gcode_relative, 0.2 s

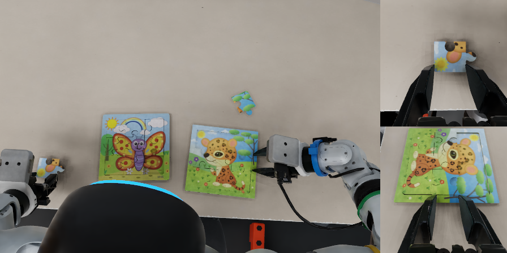R 220 -164 15, -2 75 -66, 100 3 0, 29. L 128 263 27, 56 5 -83, 9 -100 0, 41. Camera 64 -44 672, 31 4 -95, 14 -99 0

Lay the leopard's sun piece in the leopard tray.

T1 G91 G1 X-0.8 Y0.0 Z0.0 A0.0 B0.0 C0.0 S30.1
T2 G91 G1 X0.2 Y-1.2 Z0.9 A0.0 B0.0 C-0.4 S36.7
